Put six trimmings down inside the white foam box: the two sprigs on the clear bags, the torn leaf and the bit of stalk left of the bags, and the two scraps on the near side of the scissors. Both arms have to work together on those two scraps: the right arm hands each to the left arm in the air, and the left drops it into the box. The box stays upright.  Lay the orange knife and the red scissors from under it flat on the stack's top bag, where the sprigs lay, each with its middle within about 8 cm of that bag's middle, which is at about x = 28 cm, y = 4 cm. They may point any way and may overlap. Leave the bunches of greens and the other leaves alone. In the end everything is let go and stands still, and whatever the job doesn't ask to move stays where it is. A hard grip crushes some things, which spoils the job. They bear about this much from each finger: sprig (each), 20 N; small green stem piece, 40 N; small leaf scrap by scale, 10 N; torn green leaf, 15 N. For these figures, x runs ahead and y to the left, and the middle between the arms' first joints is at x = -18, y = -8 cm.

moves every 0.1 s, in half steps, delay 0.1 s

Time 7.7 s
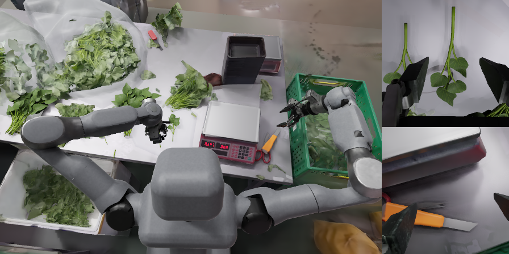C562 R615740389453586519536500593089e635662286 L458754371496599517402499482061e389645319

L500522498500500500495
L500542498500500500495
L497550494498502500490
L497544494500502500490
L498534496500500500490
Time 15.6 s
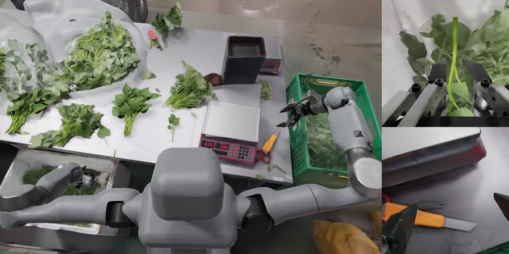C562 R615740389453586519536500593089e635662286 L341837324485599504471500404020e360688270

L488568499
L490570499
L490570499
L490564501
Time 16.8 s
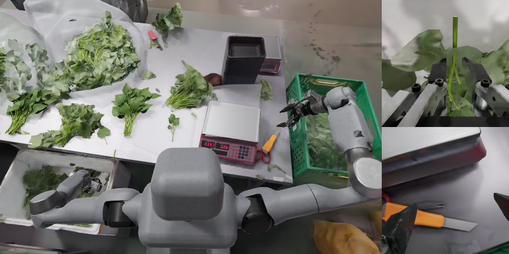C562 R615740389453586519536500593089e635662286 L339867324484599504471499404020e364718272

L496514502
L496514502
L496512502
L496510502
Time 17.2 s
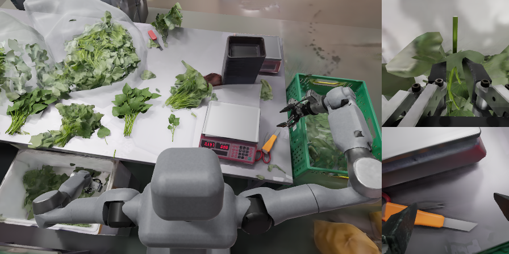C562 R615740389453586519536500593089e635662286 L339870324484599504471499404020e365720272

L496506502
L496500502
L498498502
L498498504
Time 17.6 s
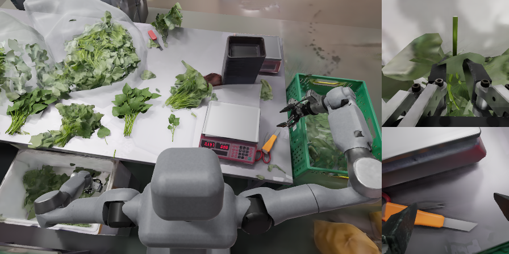C562 R615740389453586519536500593089e635662286 L339871324484599504472499404020e366722272

L498498502
L496498502
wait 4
R496500484499490494500 L498500502500500502516
R495502470499478488500 L500500502500500502516
R489500467500470484469 L504478500500500500512
R489502469500468480469 L504456500
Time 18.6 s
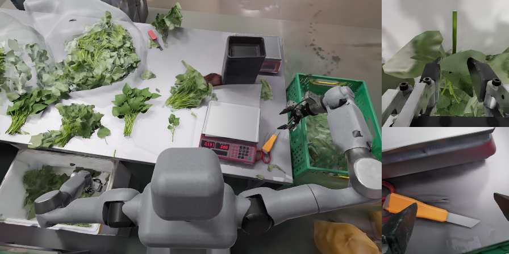C562 R615741385456589514526498596085e635660286 L339870324484599504472499404033e365720272

R489504475500472484477e482456506 L500438500
R492504483503474486493e479454508 L508432499
R500506484501478486500 L510434499
R497506488501480488500 L510434499
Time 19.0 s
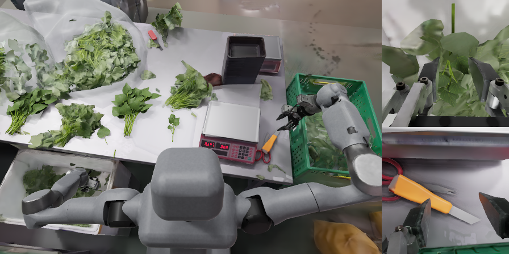C562 R613741381465594507506495600059e632654286 L338857324483598504472500404034e362708271

R497508490503480488500 L512432497
R495508488503478488500e480464504 L510430499
R495502492501486494500e479460506 L508456499
R501502490501486492500 L508456497
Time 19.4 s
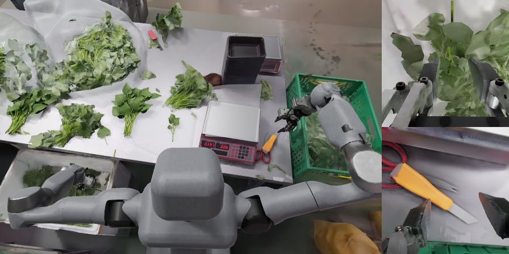C562 R612743379472596504491493599059e630650287 L339843324483598505472500404034e360694271

R501508490503482490500 L510442495
R495508488503480490500 L506428497
R495504492503486492500e482470500 L510456495
R495502492503486492500e480466500 L512458495
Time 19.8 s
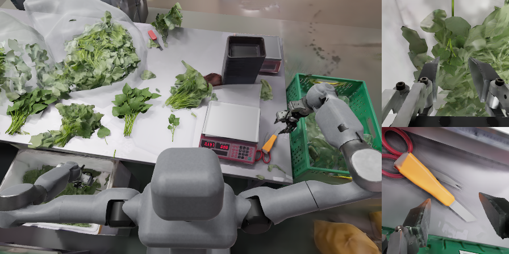C562 R612744378478598503479492597059e628646287 L340831325483598505472500404034e360682271

R499504488503482490500 L516444494500498498500
R497508486505480489500 L510428499
R495504490503486494500 L510454497e511448511
R493504491504486496500e491484493 L516458496498498498500e513448513
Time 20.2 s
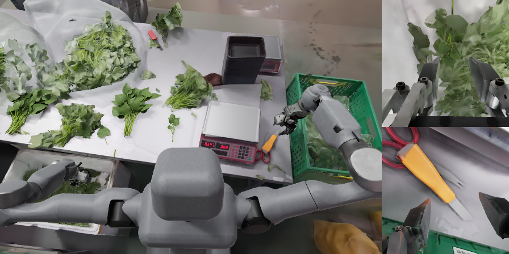C562 R612745376485599504467492594059e626642286 L341820324484599505473500404034e362671271

R497506492505482491500e491484491 L521446494498496496500
R497506486505478489500 L518430502500496498500
R493504491503486494500 L514456501
R493504493506486495500 L518458496498498496500
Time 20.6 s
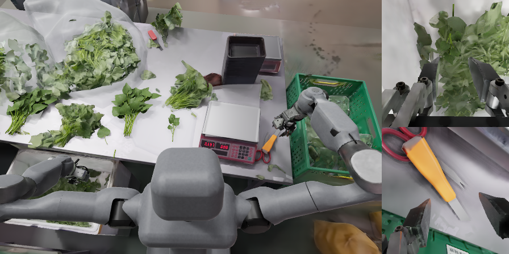C562 R612746374491599505455491589059e625640284 L344808325485599504475500403034e365659272

R497506492507482491500 L525444493497496494500
R493506489507480491500 L522430502500494498500
R491504491504486496500 L520458498
R491504489504486498500 L522460498500496496500
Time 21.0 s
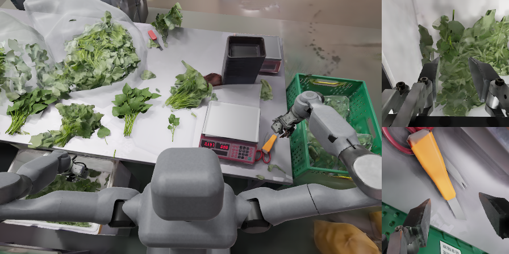C562 R611747373496600509444490582059e626640281 L348797325487599503478500402034e370649271

R495506486507482493500 L528446497499494494500
R492506483507482493500 L526434499500494496500
R491504489504488498500 L522458500
R491502489504490498500 L524460504500496496500
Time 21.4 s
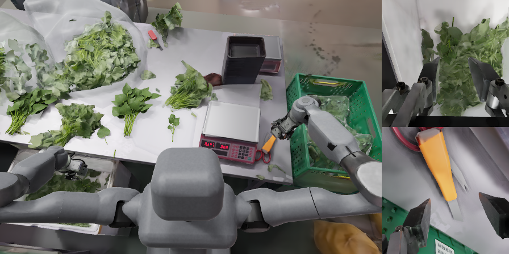C562 R611748371500599513434490575059e627642276 L353786324491600502482501402034e375641268

R495502486506488495500 L534448503497494494500
R490502483506486497500e515522466 L533436507500496496500e535454488
R491502487504490500500e514520475 L525458506e525468493
R491502489504492500500 L529464505
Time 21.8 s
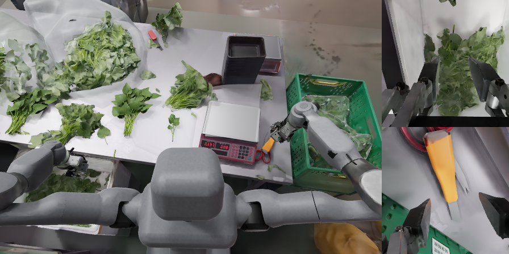C562 R610748368502599516428490569059e628644271 L359776325494600501486501401034e380634266

R495500488504492498500 L543454508500500496500
R492502485504490498500 L548444513500502496500
R493502487504492498500 L550450515500506498516
R491500489502494500500 L556456519502508498516
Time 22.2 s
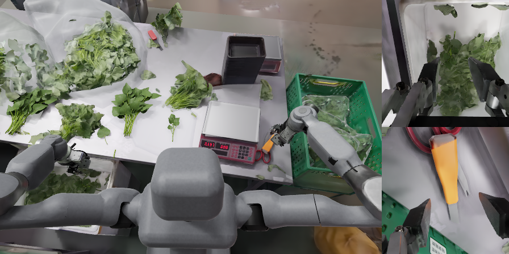C562 R610748366503598519424490564059e629645268 L367766327496600501485500401036e385629263

R493500495 L537476512500506498511
L538480514500508498500
L552476517500512498500
L563474524502516500500
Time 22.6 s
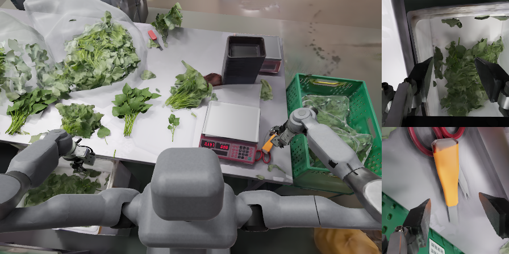C562 R609748365503598519423490563059e629645266 L375760330497600501480501402050e387626262

L565478526502518500500
L567486526500520500500
L565492528500522502500
L567498527500524502500
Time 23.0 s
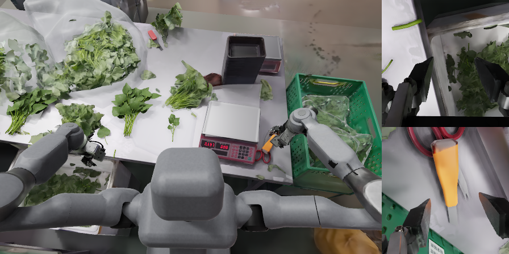C562 R609748365502598519423490562059e629645266 L388756336498600503467502406050e389625263

L567500527502526502500
L567502527502526502500
L567504527502526502500
L567504527500526502500
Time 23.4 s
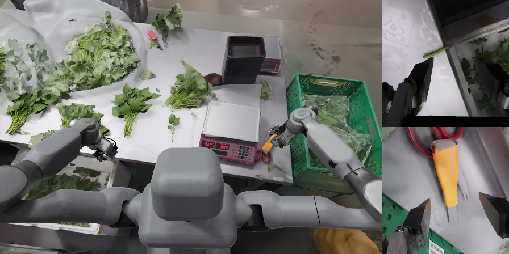C562 R609748365502598519423490562059e629645266 L401755342497600506450503413050e388625269

L567504529500526502500
L565502530502526504500e493510547
L565502528502526504500e497508549
L567504527502528502500
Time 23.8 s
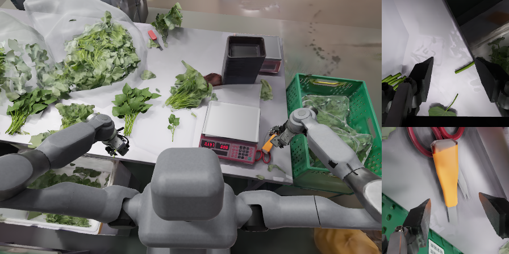C562 R609748365502598519423490562059e629645266 L414755349496600508435503424050e388626278

L565504530500528502500
L565502528500526502500
Re506508495 L565502532502526502500
Re506510495 L565502530502526502500
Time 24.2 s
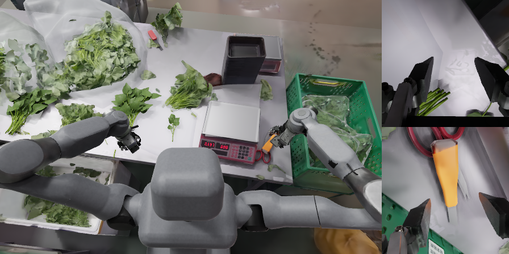C562 R609748365502598519423490562059e629645266 L427755355496599510422503438050e391625290

L563502530502526502500
L563502532502526504500
L563502532502526504500
L565502532502526502500e525506554
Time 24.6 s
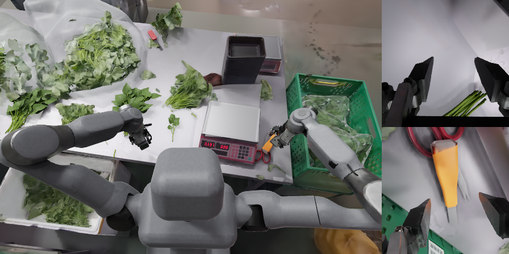C562 R608748365502598519423489562059e630646266 L440755362496599512411502454050e398623300

L563502532502526502500e523510552
L565502530502526502500
L565502532502526502500
L565502532502524502500
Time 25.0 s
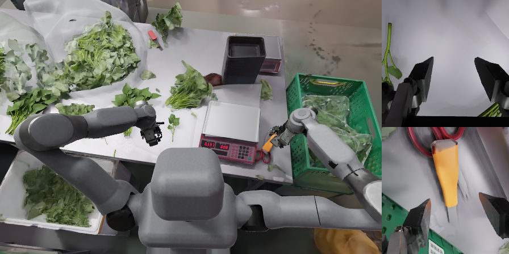C562 R608748365502598519423489562059e630647266 L453756368497599514404501472050e405624310

L563502532502524502500
L561500530502522502500
L553500527502518502500
L536502521502512500500
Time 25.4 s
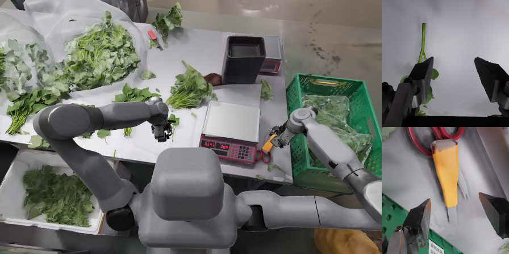C562 R608748365502598519423489562059e630647266 L466755374498599516401500489050e413624318

L528502515500510500500e510512521
L525502514500510502500
L525502514502508500500
L517502508
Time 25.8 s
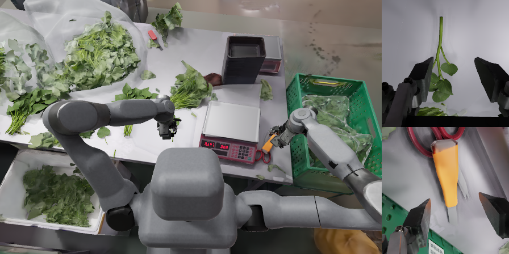C562 R608748365502598519423489562059e630647266 L472756378499599517400500496050e417625322

L513502507500504500500
L513500507500506502500
L513500507
L513502505500504500500e493514513
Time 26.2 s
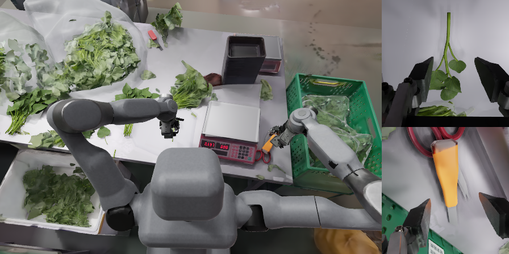C562 R608748365502598519423489562059e630647266 L475755379499598517400499500050e418626324

L508502503e487516513
L510502503
L511502505500504500500
L506502503
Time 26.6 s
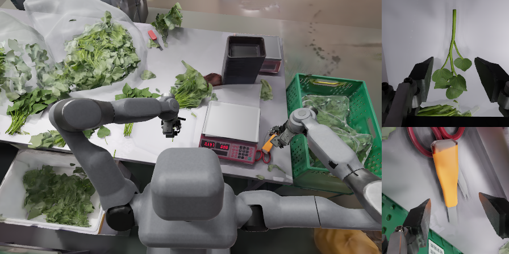C562 R608748365502598519423489562059e630647266 L477755380500599517400499502050e418627326

hold
hold
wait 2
R500520500500500500495 L500516498500500500495
R500540502500498500495 L498532498500500500495
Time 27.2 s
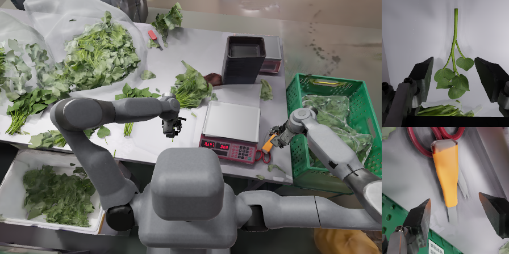C562 R609748365503598520423489562058e630647266 L477756380500598517400499503049e418628327

R496560496498498502495 L495540494500498500490
R495562494 L493538495500498500490
R495542492 L493524495498500500490e489522515
R497534494 L494520497498500500490e487522515
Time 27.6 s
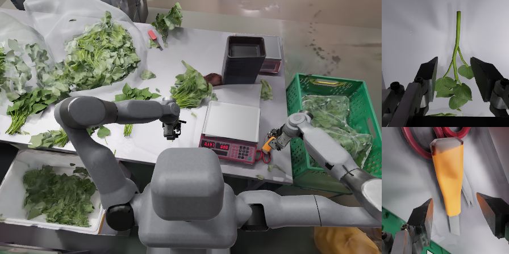C562 R609758365502598520422489562053e633652268 L477762380500598518400500503038e419631330

R500534500500498500500 L500518500500500500490
R498532496 L500516500500500500490
R498526496 L500514500500500500493
R498522498 L498514502
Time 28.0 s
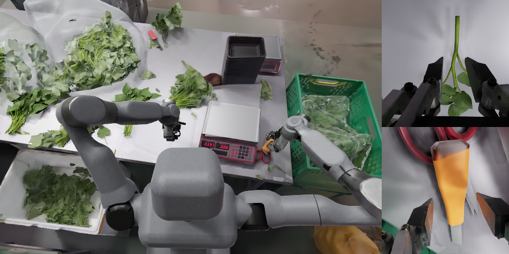C562 R609763366502598520421489561053e634655269 L477766380500598517400500503025e417634332

R498516500 L496512502
R500514500 L496510502e491514509
R500514502 L496510502e489516509
R500514500 L500510500
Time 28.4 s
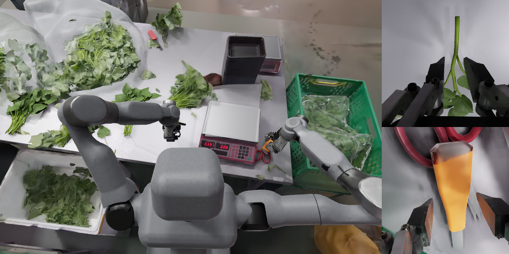C562 R609766366502598520421489561053e635657270 L477768380500598517400499504023e417635333

R500510500 L498506502
R500510500 L498506502
R500512502 L498508502
R500510500498500500495 L498506500500498500495
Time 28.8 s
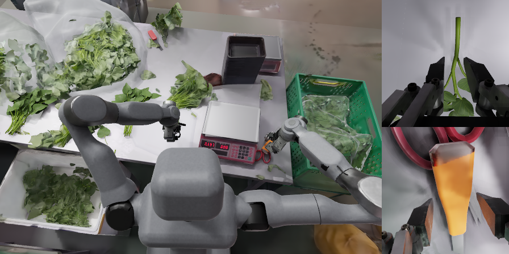C562 R609768366502598520421489561053e636659271 L477769381500598518400499503023e417637334

R500504498498500500495 L498502500500498500495
R502502498500500500490 L498502500500500500490
R502502498500500502490 L498502500500500500491
R500502498500500500490 L498502500500498500492
